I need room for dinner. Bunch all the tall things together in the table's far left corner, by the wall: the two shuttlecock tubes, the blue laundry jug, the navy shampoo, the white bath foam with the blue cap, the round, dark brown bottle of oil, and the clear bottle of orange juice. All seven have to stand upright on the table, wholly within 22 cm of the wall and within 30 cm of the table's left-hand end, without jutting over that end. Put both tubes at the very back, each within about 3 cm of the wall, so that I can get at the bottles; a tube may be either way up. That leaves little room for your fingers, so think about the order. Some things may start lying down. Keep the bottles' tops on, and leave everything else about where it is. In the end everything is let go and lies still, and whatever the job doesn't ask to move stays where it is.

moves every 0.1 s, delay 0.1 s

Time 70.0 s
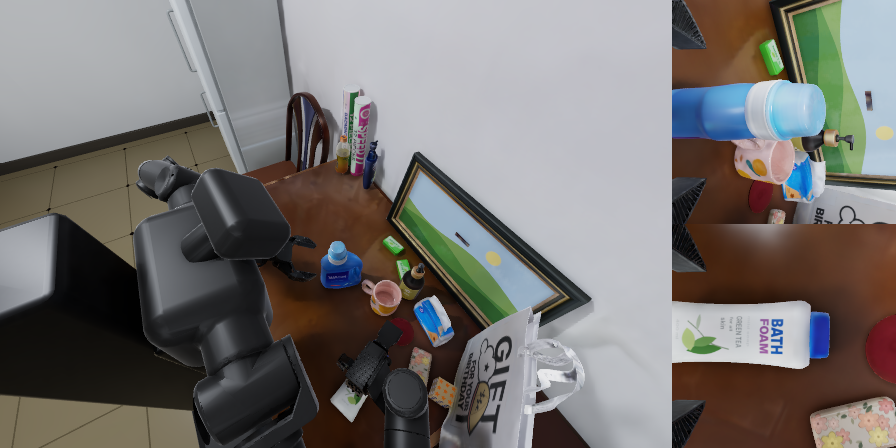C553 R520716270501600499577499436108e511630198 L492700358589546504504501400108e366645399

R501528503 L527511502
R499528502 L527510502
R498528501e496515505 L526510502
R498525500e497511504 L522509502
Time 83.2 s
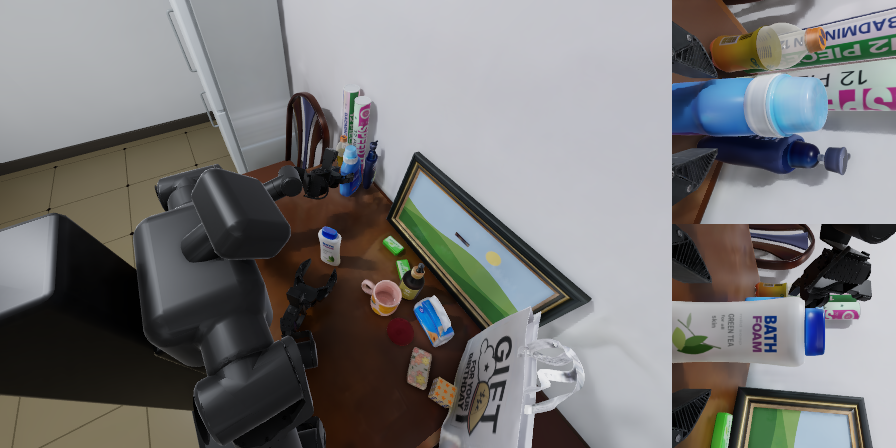C553 R494714366542500591591501458094e477681233 L514700471552544573582499442067e403675394

R519491474498502501500 L488495474501513500500
R520490476498502501513 L487498473501515501521
R522490477498502502513 L488499472500516500521
R523490478498502502511 L487500473500517500516
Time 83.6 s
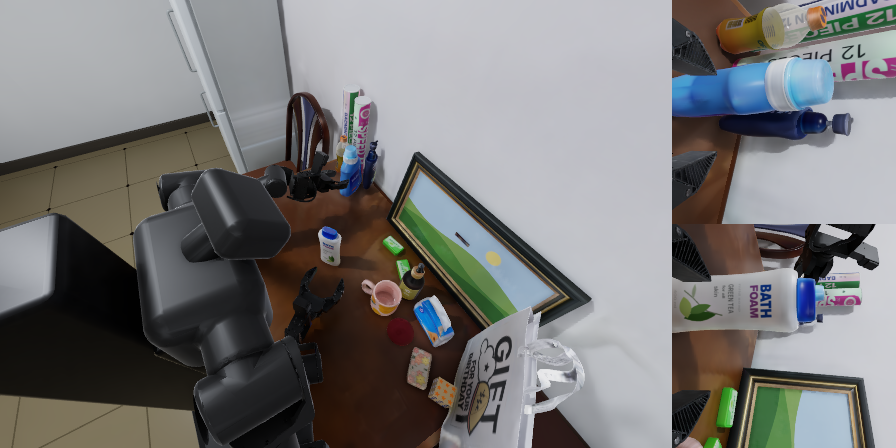C553 R501711356544504590590501456099e481675223 L510698459566544561569499427077e389670394

R522490478498502501505 L486501473501517500506
R522490479498502501500 L486500473501517500500
R523490480498502501500 L487501472501517501500
R524489480498502501500e506483481 L487500473501517501500
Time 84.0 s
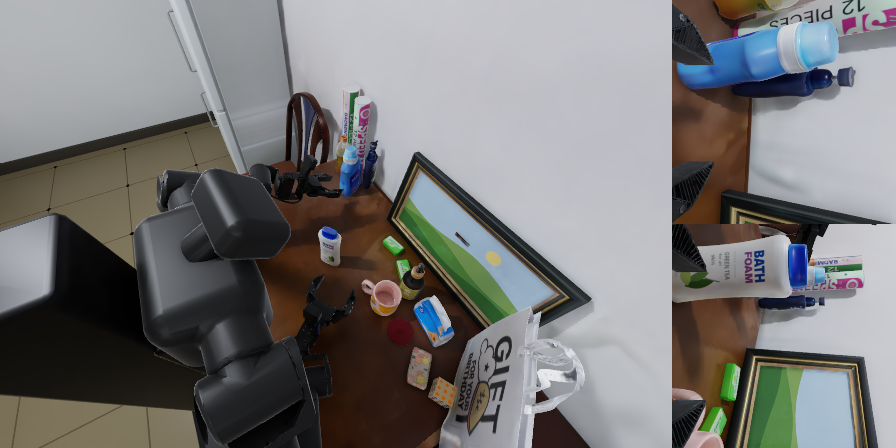C553 R509707347546507588588502453108e485669214 L506698448580543543548498412088e376661394

R524489480498502501500e505483481 L487500473501517500500
R524490479498503501500 L486500474501516500500e480482495
R524490479498503501500 L486500473500516500500
R524490480499504501500 L487499473500516500500
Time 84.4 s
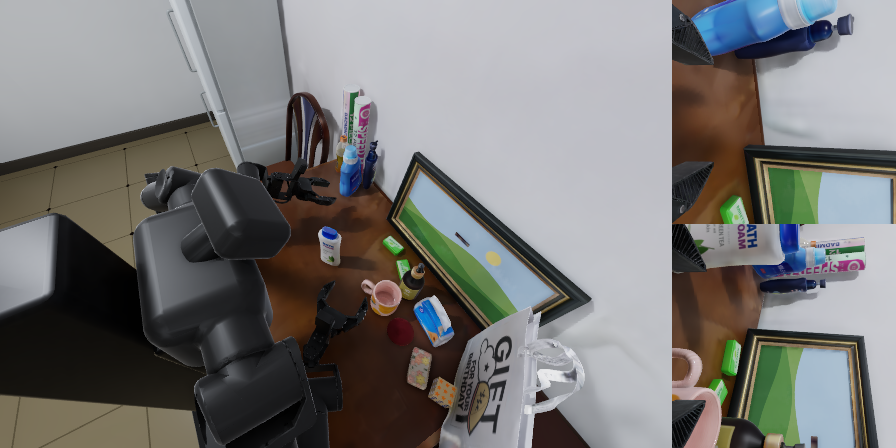C553 R518704340549510587587502451108e488663208 L502697438587542525528499404088e368653393

R524489480499505501500 L487499474501516500500
R523489479499505501500 L487500474501515500500
R523489479499506500500 L487501475501514500500
R523490479499507500500 L487502474501513500500
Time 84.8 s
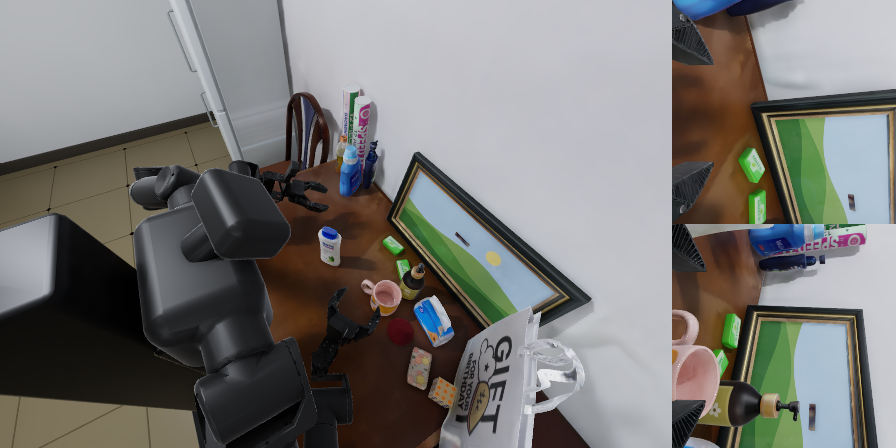C553 R528700330555513583583502444108e492656202 L497696424591541501502499400088e362647392

R522490479500508500500 L487502474500513500500
R522491479500510500500 L487503473500513501500
R522492479500511500500 L488502475501512501500
R521491478501513500500 L488502474501511500500
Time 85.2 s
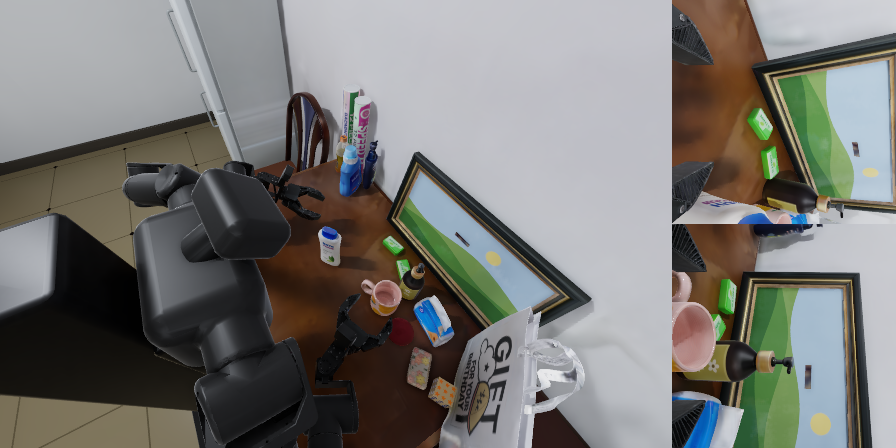C553 R537697321565514575575502434108e494651199 L492696413590541484483500401088e359642392

R522491477501515499500e489502497 L489502472500511500500
R520492478500513500500e492499496 L489502471500510500500
R520492478499511502500 L489502471500510500500
R512495487500506501500 L493502482500506500500
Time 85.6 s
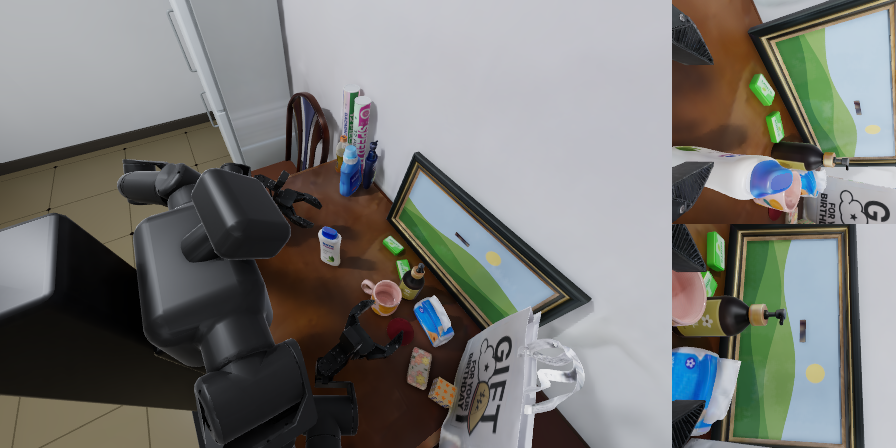C553 R546694312578514561561502421108e492650198 L488697402587541471468500405088e358640391

R511494490499503502500 L494502486500505501500
R512496487498503504500 L494501483500506501500
R513492487497503502500 L494501482500506500500
R507496492 L496501489500503500500
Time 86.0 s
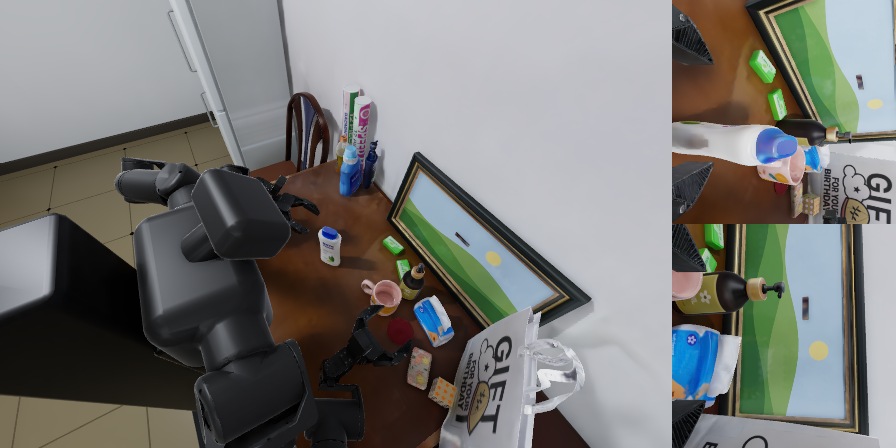C553 R551693306581519555556502417108e495645196 L485697395584541464461500408088e357638391

R506496494499500502500 L497501491500503500500
R507497493498499504500 L497500491
R507495494498499502500 L497501491500503500500
R505496496498499502500e506487497 L497501491
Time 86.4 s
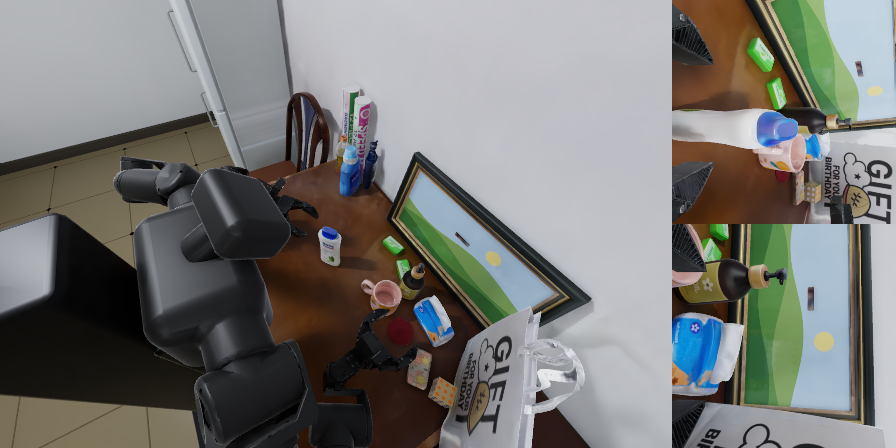C553 R554692303581523554556501417108e499640195 L484698392583541461458500409088e356637391

R504498496 L497501492501502500500
R505496495499500502500 L497501492501502500500
R505497495498500503500 L497500493500502500500
R503496498 L498500495
